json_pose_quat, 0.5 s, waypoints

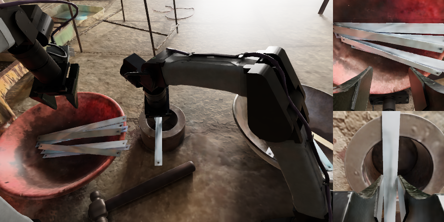R 355 19 91, 45 -3 -89, -7 -100 0, 21. L 343 282 204, 32 -3 -95, -8 -100 0, 58. Camera -86 20 576, 70 -5 -72, -10 -99 -3
{"right": {"position": [0.355, 0.019, 0.091], "rotation": [0.008, 0.971, -0.036, 0.234], "gripper": 0.021}, "left": {"position": [0.343, 0.282, 0.204], "rotation": [0.008, 0.986, -0.039, 0.161], "gripper": 0.058}}

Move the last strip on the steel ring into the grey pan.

{"right": {"position": [0.355, 0.014, 0.131], "rotation": [0.014, 0.971, -0.035, 0.235], "gripper": 0.000}, "left": {"gripper": 0.059}}
